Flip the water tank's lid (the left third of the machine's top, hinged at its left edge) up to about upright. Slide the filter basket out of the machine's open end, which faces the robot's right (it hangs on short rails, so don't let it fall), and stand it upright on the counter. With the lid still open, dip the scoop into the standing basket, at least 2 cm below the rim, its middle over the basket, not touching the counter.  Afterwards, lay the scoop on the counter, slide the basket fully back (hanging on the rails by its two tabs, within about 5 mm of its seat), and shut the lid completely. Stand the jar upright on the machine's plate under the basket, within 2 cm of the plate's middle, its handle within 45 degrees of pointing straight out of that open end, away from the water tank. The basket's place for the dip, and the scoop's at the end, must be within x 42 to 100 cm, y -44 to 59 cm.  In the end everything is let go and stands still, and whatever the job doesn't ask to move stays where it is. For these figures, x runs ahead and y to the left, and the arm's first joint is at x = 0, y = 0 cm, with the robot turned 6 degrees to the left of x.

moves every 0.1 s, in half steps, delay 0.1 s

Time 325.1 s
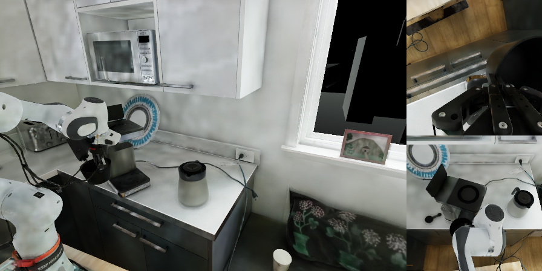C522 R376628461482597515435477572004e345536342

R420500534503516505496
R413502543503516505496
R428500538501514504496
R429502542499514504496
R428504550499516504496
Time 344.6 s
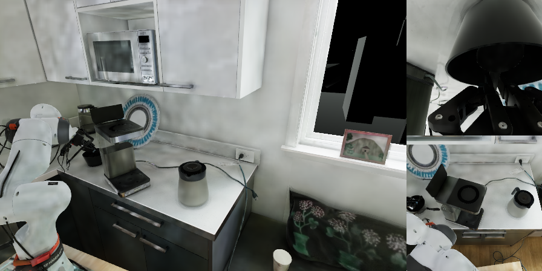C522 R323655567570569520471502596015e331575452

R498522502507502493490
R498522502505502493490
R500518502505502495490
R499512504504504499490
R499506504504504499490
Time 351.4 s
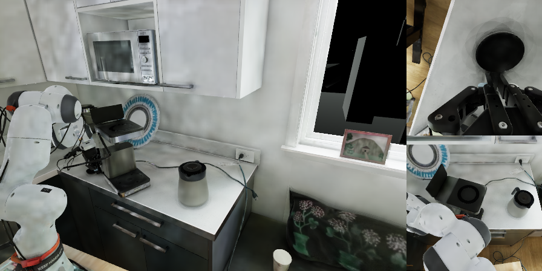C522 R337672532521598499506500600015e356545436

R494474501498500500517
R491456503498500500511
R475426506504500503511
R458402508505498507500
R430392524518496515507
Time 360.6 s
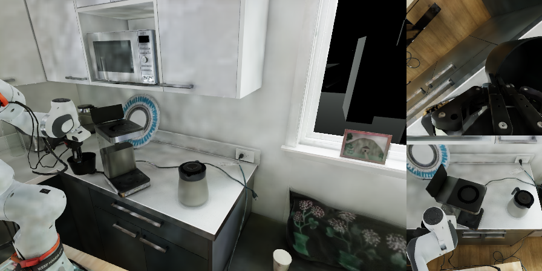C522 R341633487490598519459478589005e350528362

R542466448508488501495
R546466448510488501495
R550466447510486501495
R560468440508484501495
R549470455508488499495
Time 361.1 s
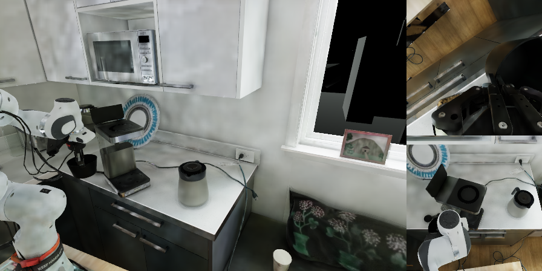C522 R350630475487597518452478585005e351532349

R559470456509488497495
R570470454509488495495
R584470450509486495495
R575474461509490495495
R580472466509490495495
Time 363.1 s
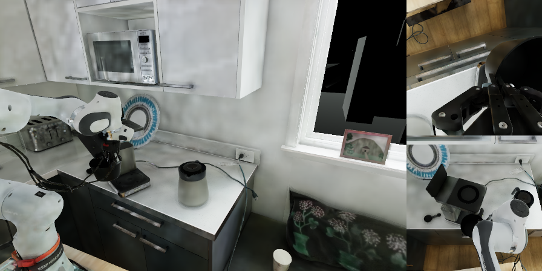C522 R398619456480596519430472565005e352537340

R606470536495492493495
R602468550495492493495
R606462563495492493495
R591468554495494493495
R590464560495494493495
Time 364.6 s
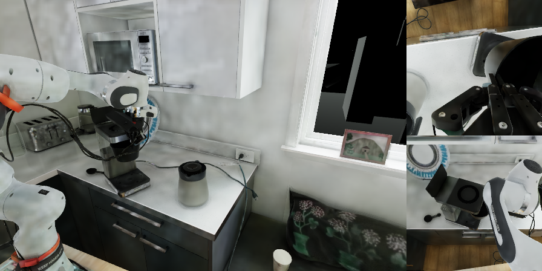C522 R416604473478596515422474556005e364527364

R521480521499508496495
R521480521499508496495
R519482519499508496495
R518484515501506496495
R513488508
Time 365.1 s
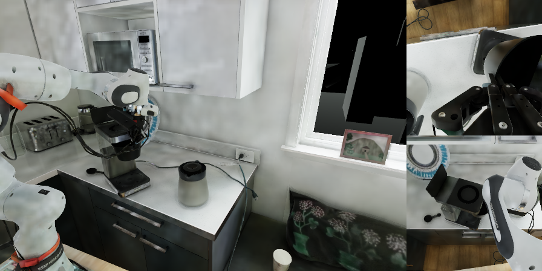C522 R418602475480597515423475558005e364527365

R508492501
R503500494
R500512490
R500512490
R497512491
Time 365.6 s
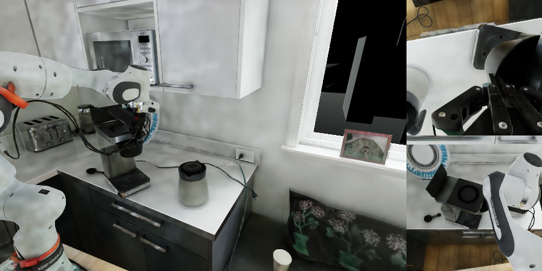C522 R420600477481597516424475560005e365527366

R495510493
R495510495
R495508495
R496504497
hold
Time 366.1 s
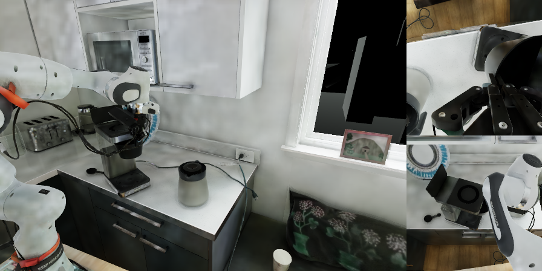C522 R419602476481597515424476560005e365527366

hold
hold
hold
hold
hold
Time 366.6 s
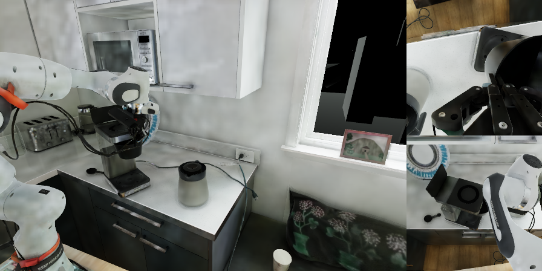C522 R419601475480597515423475559005e365527365

hold
R504502503
R504502503
R504502503
hold
hold
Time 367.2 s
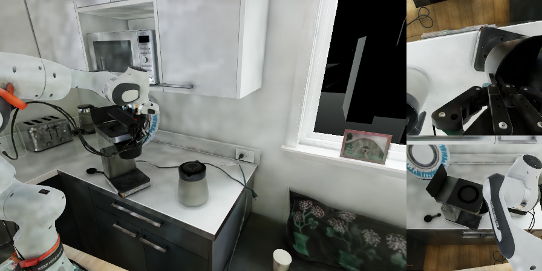C522 R419601476481597516423475559005e365527365

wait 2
R499496504500500502495
R495492507
R495490507499500504495
R495488509
R492488513
R489488517
R485488522
R480488525
R479490529
R479490531501504506495
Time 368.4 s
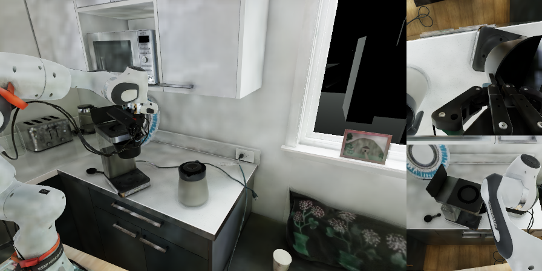C522 R417601477481597516422475557005e365527365

R481492530501504506495
R483492530499506506495
R483492532499506506495
R481492532499506506495
R484494528499506506495
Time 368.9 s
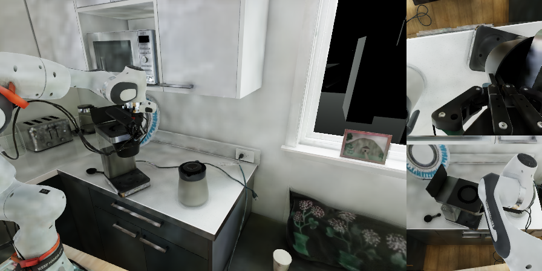C522 R415601479481597516422475557004e365527366

R486494524499506506495
R487494520499506506495
R487494518499506506495
R487494518499506506495
R489494517499504506495
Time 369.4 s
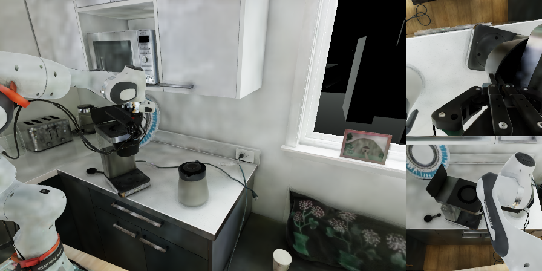C522 R414600481481597517423475558004e365526367

R494494511
R495496505
R496498501
R496500499
R496500499
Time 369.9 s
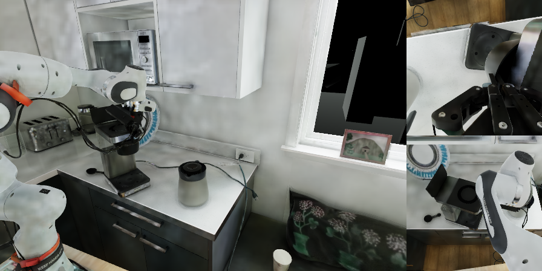C522 R414600482480596517424474559004e365526368

hold
hold
hold
hold
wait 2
R496500499500500500514
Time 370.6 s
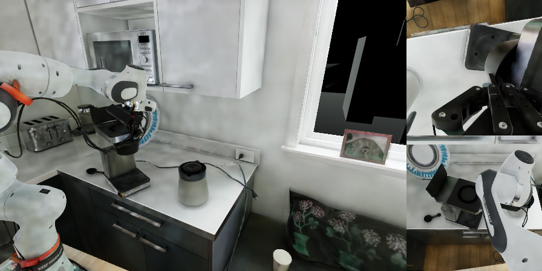C522 R414600482479596516424474559004e365526369

R498500500500500500506
R498500500500500500506
R498504498
R498504498
R498504498
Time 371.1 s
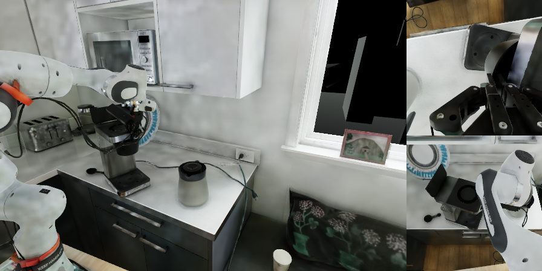C522 R414599482479596516424473559010e365526369

R498504498
R498504498
R498504498
R498504498
R498504498
R503490494
R505478493
R510468487503498507500
R513460482508498511500
R520458477521498523500
R525462469529498533500
R528474462532496541500
R528486460532494543500
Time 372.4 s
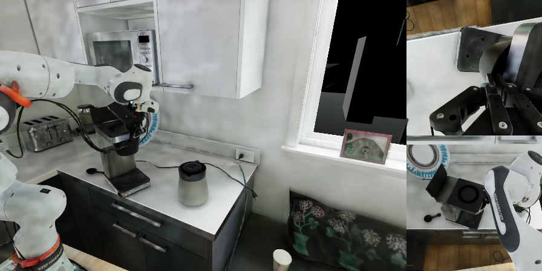C522 R414596480464590525430457556010e367527367

R526500463530490545494
R521510471530488545494
R520520477526486544491
R523526481524486544500
R522528489522484544495
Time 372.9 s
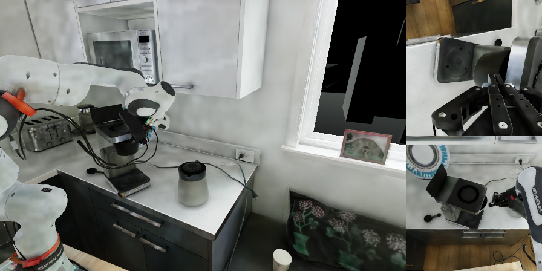C522 R413598474436569535446428543001e372527371

R525528496518482541500
R526530502516480539500
R527536508513476536500
R528544512511474534500
R530552513509474534500
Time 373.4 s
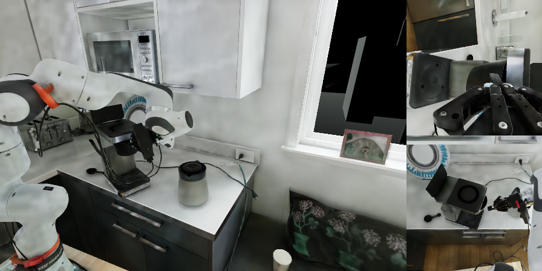C522 R410600473414539532469409528000e377529394

R531558511507474533500
R531558507509474536500
R525542512508482528500
R519526519507488517500
R515508520507494507500
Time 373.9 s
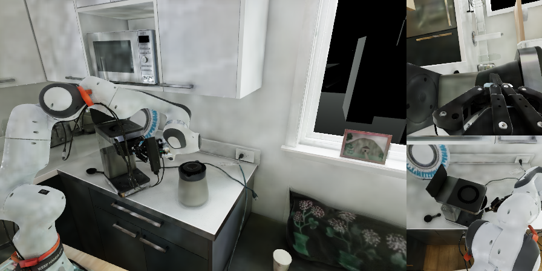C522 R408611476404519520486404523000e383540423

R511490522506498501500
R509482520506500499500
R505480519506502499500
R503482519
R501484518
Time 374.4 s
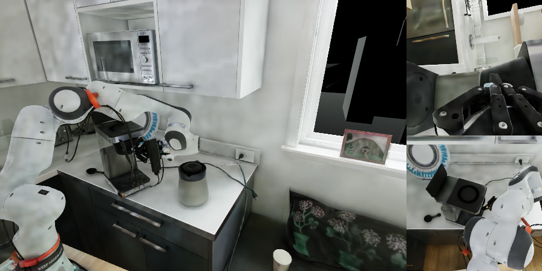C522 R405611481403517517487403521000e383543427

R504486517
R506488515503506496500
R508488515503506496500
R512490512503508496500
R512490514503508496500
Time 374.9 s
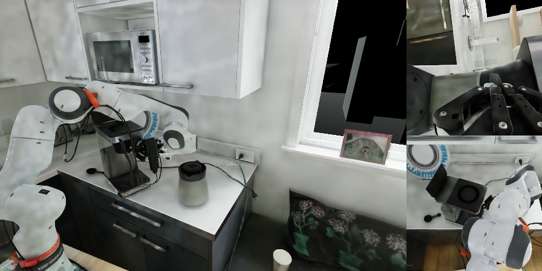C522 R403611483402516515487403521000e382543428

R509490518503508496500
R512490516503508496500
R512490512503508494500
R515490508503508494500
R515490508503508494500
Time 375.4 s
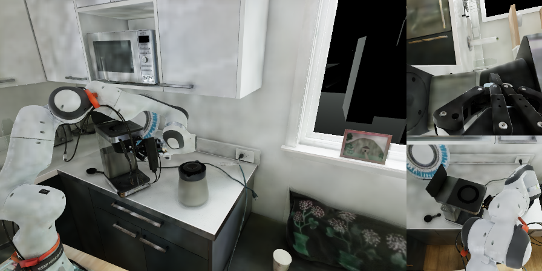C522 R402611484402516515488403521000e382543428

R515490508503508494500
R515490508503508494500
R513490508505508497500
R509490505504506499500
R506492503
hold
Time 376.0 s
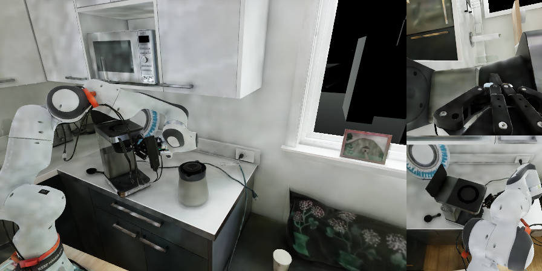C522 R404610485404519519485403520000e382542426

hold
R496502499
R496502499
hold
hold
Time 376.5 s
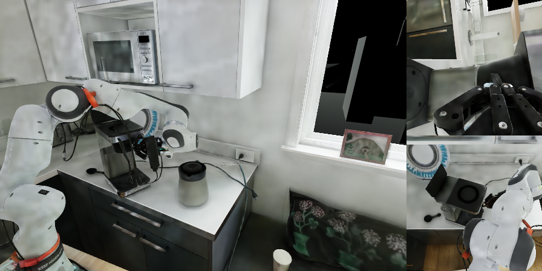C522 R404609485404518520486403520000e383542425

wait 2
R518498476
R537494455
R544494448
R553470445499500492500
R556450448500502484500
R551410469501506470500
